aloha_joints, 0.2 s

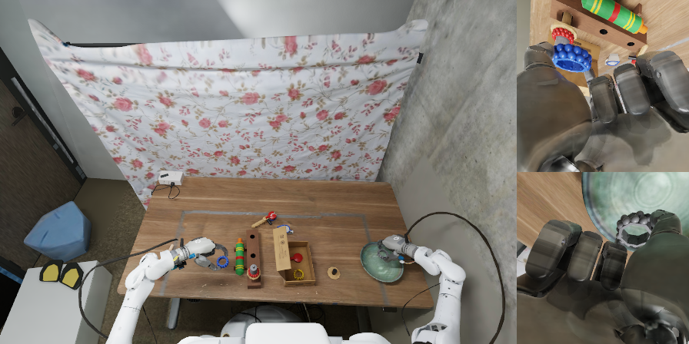R joints -56 -60 18 -64 -46 56 28, 477 -544 97, 0 -9 -100, -100 -5 0, 44, tips -61 -136 235, -60 -193 236, -29 -144 135, -8 -146 131, 11 -151 124. L joints 78 56 -18 -109 1 -35 -41, 386 214 212, -15 -45 -88, 94 -34 2, 48, tips -72 138 224, -74 199 225, -32 151 125, -12 153 123, 9 160 116. Camera -103 62 1332, 67 0 -75, 0 -100 0
[1.366, 0.985, -0.320, -1.895, 0.011, -0.617, -0.711, 0.50, -0.072, 0.138, 0.224, -0.074, 0.199, 0.225, -0.032, 0.151, 0.125, -0.012, 0.153, 0.123, 0.009, 0.160, 0.116, -0.973, -1.040, 0.309, -1.115, -0.806, 0.980, 0.492, 0.47, -0.061, -0.136, 0.235, -0.060, -0.193, 0.236, -0.029, -0.144, 0.135, -0.008, -0.146, 0.131, 0.011, -0.151, 0.124]

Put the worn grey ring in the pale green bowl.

[1.366, 0.985, -0.320, -1.895, 0.011, -0.617, -0.711, 0.01, -0.072, 0.138, 0.224, -0.074, 0.199, 0.225, -0.032, 0.151, 0.125, -0.012, 0.153, 0.123, 0.009, 0.160, 0.116, -0.975, -1.009, 0.287, -1.090, -0.870, 0.946, 0.436, 0.00, -0.061, -0.136, 0.235, -0.060, -0.193, 0.236, -0.029, -0.144, 0.135, -0.008, -0.146, 0.131, 0.011, -0.151, 0.124]
